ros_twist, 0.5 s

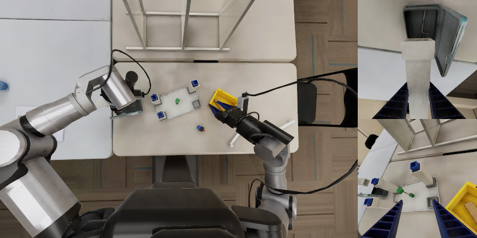R 387 -196 220, 64 56 -53, 31 -82 -49, 57. L 398 287 185, -2 35 -93, -98 -18 -5, 34. Camera 299 0 849, 2 -4 -100, 0 -100 4

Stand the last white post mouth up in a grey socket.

right_twist: {linear: {x: -0.001, y: 0.014, z: 0.012}, angular: {x: 0.03, y: -0.02, z: -0.03}}
right_gripper: {position: 0.058}
left_twist: {linear: {x: 0.041, y: -0.237, z: 0.114}, angular: {x: -0.63, y: -0.23, z: 0.00}}
left_gripper: {position: 0.000}
